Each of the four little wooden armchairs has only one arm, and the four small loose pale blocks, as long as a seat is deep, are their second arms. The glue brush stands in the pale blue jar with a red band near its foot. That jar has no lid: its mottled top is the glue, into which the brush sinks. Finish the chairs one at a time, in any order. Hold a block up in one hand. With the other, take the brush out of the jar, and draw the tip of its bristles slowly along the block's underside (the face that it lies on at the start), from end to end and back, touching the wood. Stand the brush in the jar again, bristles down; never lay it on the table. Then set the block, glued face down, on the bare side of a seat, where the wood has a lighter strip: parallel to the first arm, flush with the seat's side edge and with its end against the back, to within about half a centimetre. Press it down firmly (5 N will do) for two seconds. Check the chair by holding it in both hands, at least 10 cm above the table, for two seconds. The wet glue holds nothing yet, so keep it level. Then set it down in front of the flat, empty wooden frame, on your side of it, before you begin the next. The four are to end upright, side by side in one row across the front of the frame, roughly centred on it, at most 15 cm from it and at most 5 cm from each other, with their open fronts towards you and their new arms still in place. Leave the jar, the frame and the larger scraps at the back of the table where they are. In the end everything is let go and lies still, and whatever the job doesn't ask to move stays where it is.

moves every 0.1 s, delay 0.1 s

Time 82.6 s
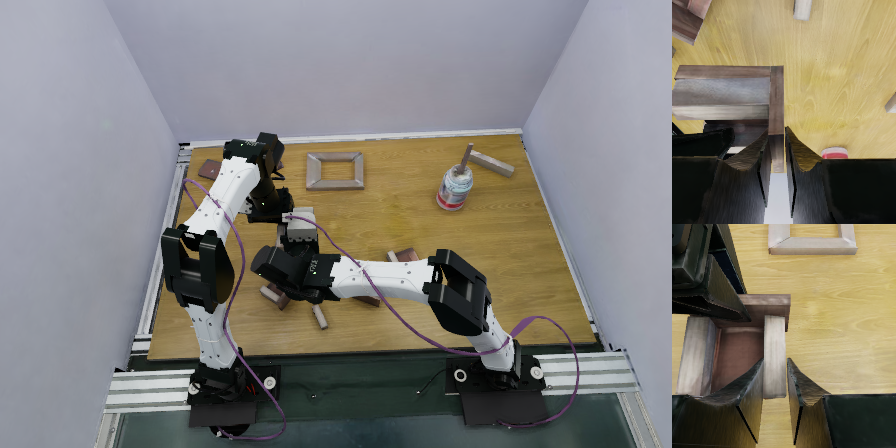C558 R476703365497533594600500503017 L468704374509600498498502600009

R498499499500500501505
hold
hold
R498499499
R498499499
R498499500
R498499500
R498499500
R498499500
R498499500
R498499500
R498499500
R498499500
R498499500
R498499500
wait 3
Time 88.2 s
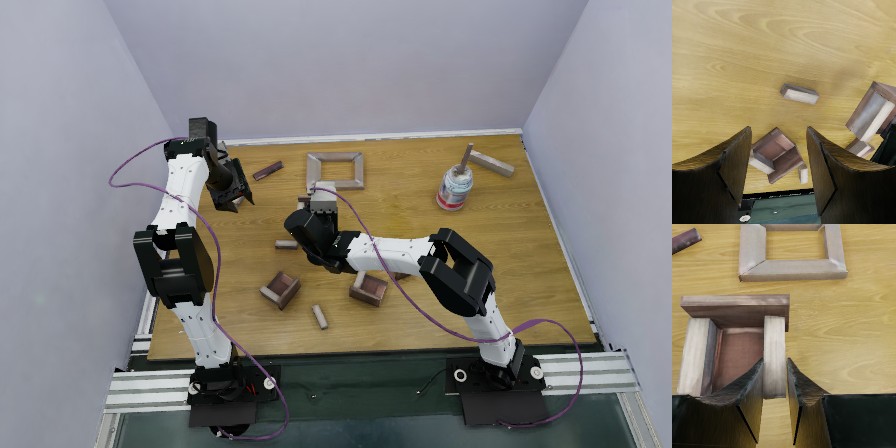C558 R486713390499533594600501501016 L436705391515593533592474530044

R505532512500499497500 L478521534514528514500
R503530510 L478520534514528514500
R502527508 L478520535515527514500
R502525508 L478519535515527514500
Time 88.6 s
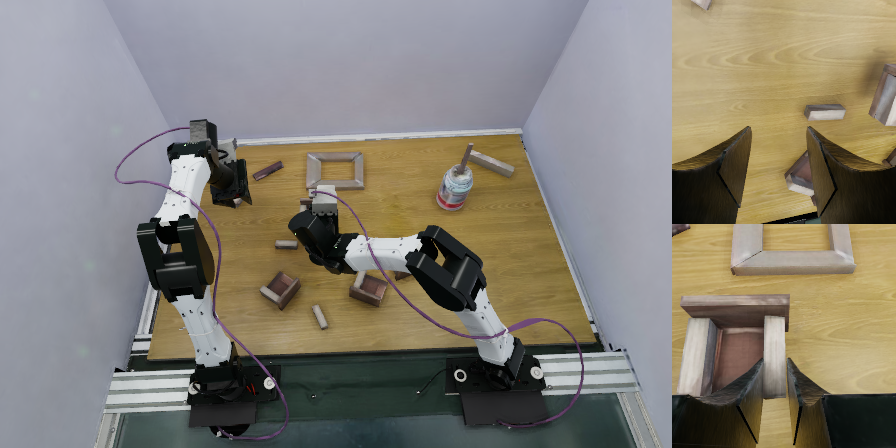C558 R486722393499534594600500501016 L433711398518591538598479502044

R503525508 L477519538516528514500
R504526508 L477521539515528514500
R504523507 L476521543514524513500
R505519507 L476516545514520511500
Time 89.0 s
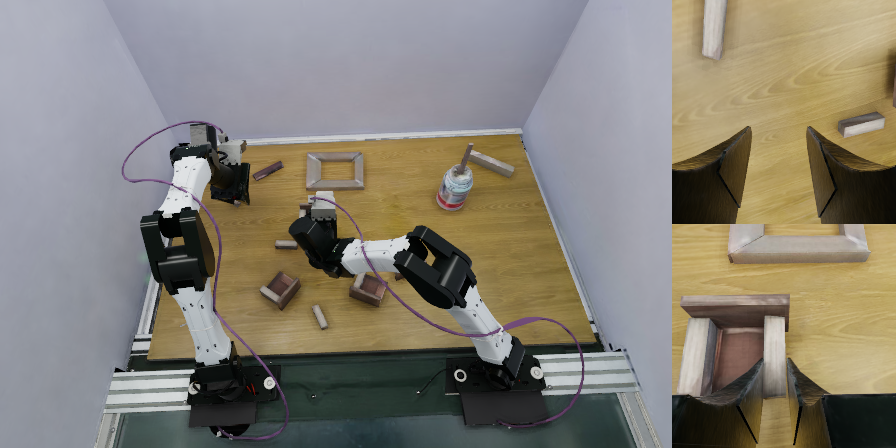C558 R485730395499534594600500502016 L430719404523589540596486476044

R505513506 L477508545514515510500
R505509506 L478503540513512509500
R505506505 L481499532511508508500
R505506504 L483499528509505507500
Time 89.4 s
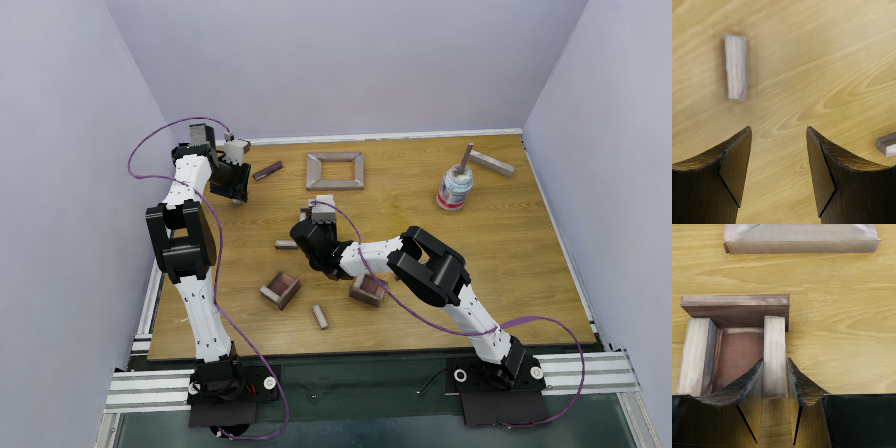C558 R485735396499533594600500502016 L426724412526587542592491461044

R505505504 L484500525507503507500
R505505504 L484500524506501506500
R505505503 L484501521505501506500
R506506503 L484501518504500506500
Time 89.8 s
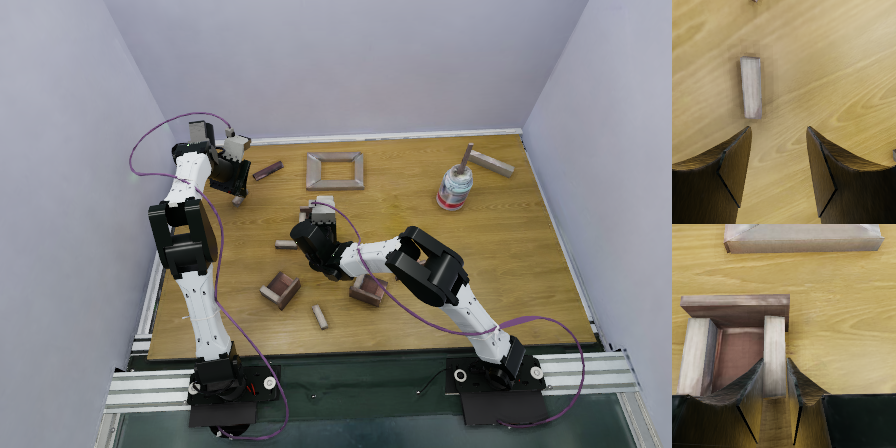C558 R485735396498533594600501502016 L425725417526586544590494458044

R506507503 L483501516504500506500
R506508503 L484502516503499506500
R506508503 L485501513503499505500
R506508503 L486500511503499505500
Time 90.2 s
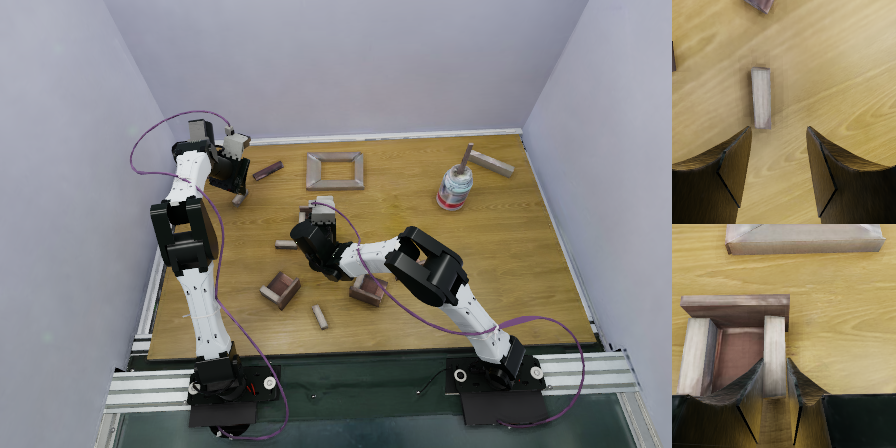C558 R484735396498532595600501502016 L424726420526585545590495457044

R507508502499500497500 L487499507502499505500
R507508502499500497500 L487498507503499505500
R507508502499500497500 L487498507503499505500
R507508502499500497500 L487498507503499505500
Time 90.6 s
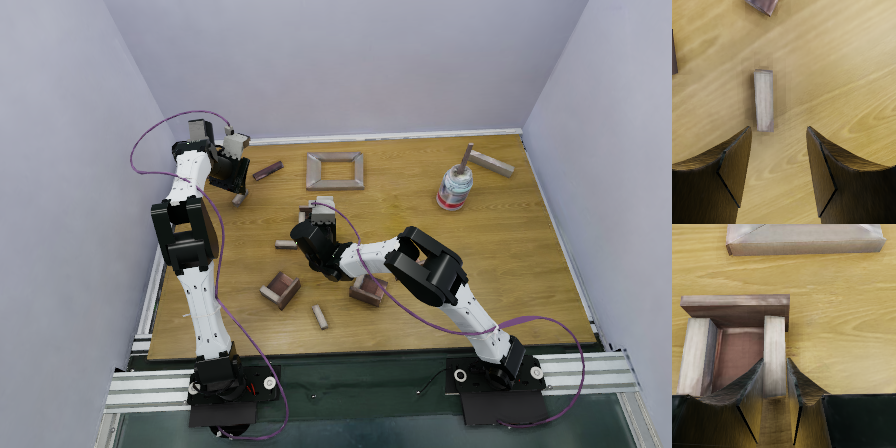C558 R484735396498532595600502502016 L424727421526585545590495457044

R507508502499500497500 L487498507503499506500
R507508502499500497500 L487498507503499506500
R507508502499500497500 L487498507503499506500
R507508501498500497500 L487498507503500506500
R507507501498500497500 L487498507503500506500
R507507500498500497500 L488498507503499505500
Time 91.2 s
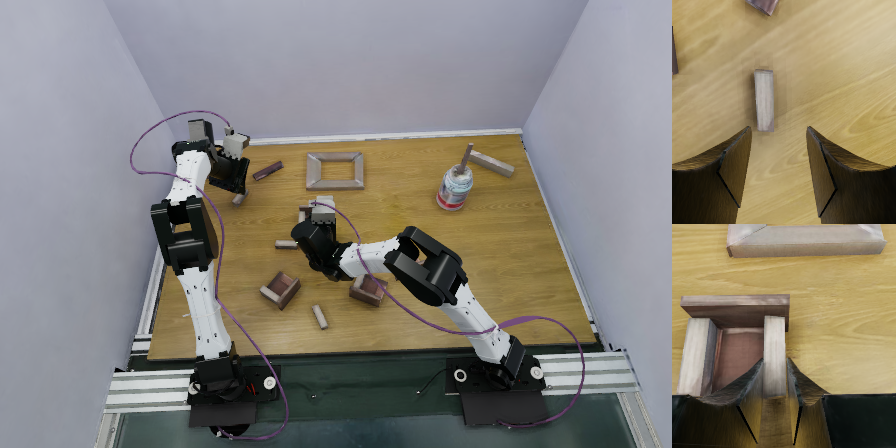C558 R484735397498531595600502502016 L423727421526585545590495457044

R507507499498500497500 L488498507502499505500
R506507499498500497500 L489498507502499505500
R506507498498500497500 L489498507502499505500
R506507498498500497500 L489499506502499505500
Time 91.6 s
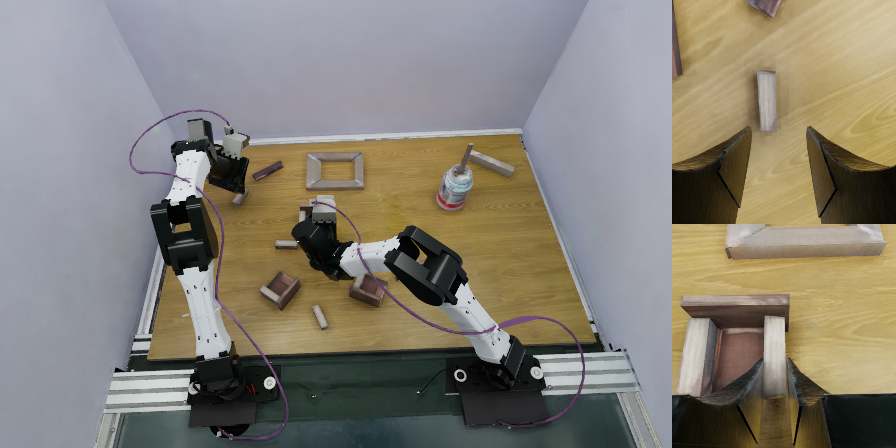C558 R484735397498531595600502502016 L423726421526585545590495457044

R506507498498500497500 L489500505502499505500
R506507498498500497500 L490500505502499505500
R506508498498500497500 L490500505502498505500
R506507498498500497500 L489500505502498505500
R506507498498500497500 L489500505501498505500
R506507498498500497500 L490500505501498505500
R506507498498500497500 L490500505502498505500
R506507498498500497500 L489500504501498505500
R505507498498500497500 L490500504501498505500
R505507498498500496500 L490500505501498505500
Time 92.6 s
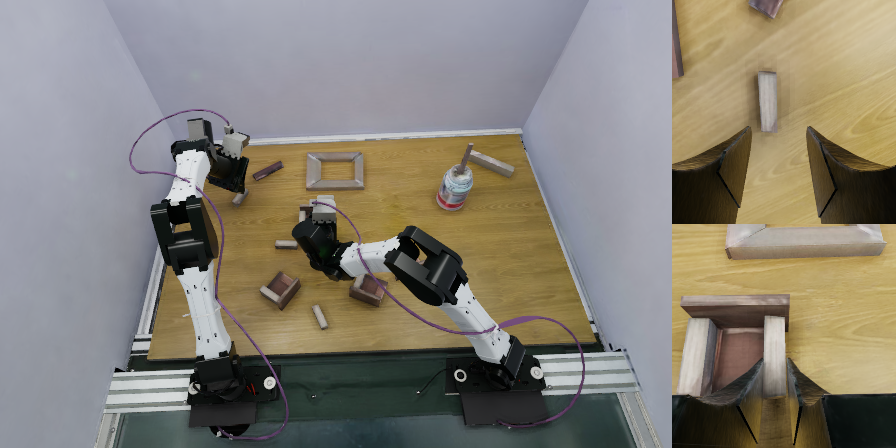C558 R484735397498531595600502502016 L423726421526585545590496456044

R503504499499500498500 L489500505502498505500
R501502500500500500500 L489500505502498505500
R501501500500500500514 L490500505501498505500
R501502500500500500514 L490500504501498505500
R501501500500500499512 L489500504501498505500
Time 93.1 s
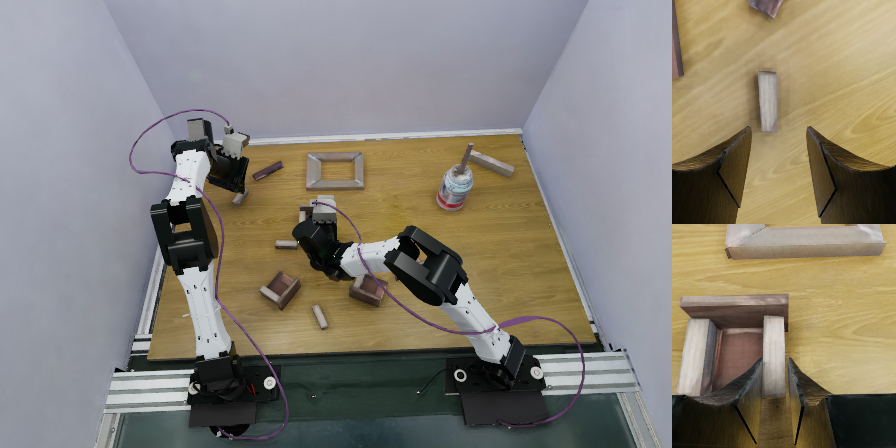C558 R485736398498531595600502502023 L423726421526585545590496456044

R497498500 L490500505501498505500
R496497498 L490500505501498505500
R495497499 L489500504501498505500
R495497499 L489500504502498505500
R495497499 L490500504502498505500
R495497499 L490500504501498505500
R495485493 L490500504501498505500
R495472488 L490500504501498505500
R496451479 L489500504501498505500
R498429471 L489500504501498505500
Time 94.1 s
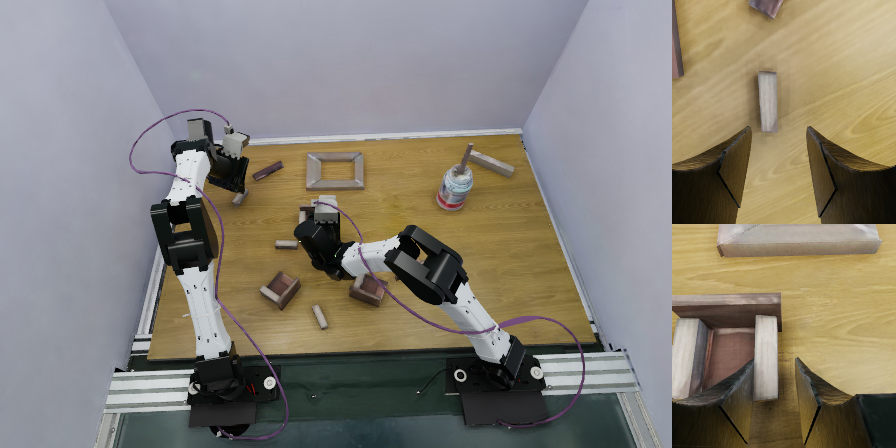C558 R486737398499532595600500501029 L423726421526585545590496456044

R497431474502500503500 L490500504502499504500
R514427482505501505500 L491500504502499504500
R536436491506502504500 L491500504501499504500
R551452498506503502500 L491500504501499504500
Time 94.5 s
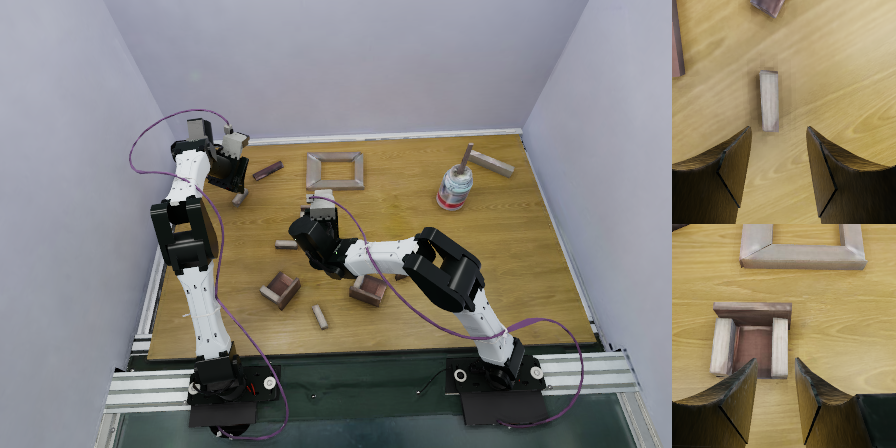C558 R486722391495533594600499505030 L423726421526585546590496457044

R552455508507502503500 L491500504501499504500
R545456514509501506500 L491500504502499504500
R528462510508499507500 L491500504501499504500
R524462509509497507500 L492500504501499504500
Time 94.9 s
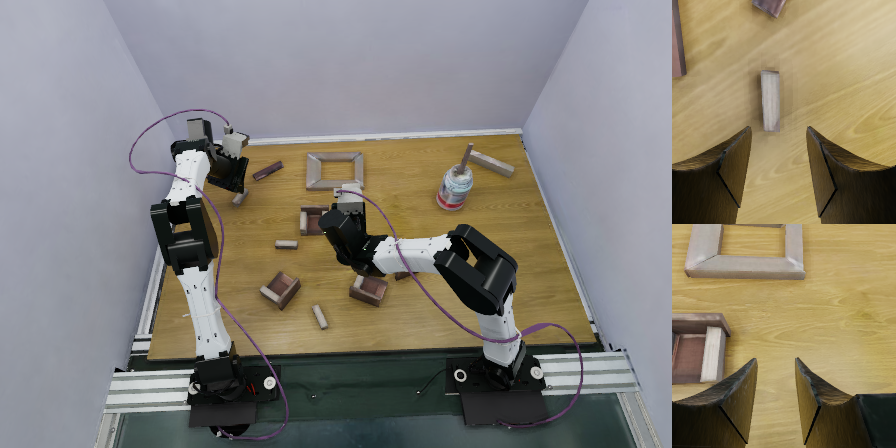C558 R505718392501532595600494501030 L422726421525585546590496457044

R524460509509496507500 L493500504501499503500
R532460509510496507500 L494500503501499503500
R526459510510498508500 L494500502501499503500
R525458510510497508500 L494500502501499503500
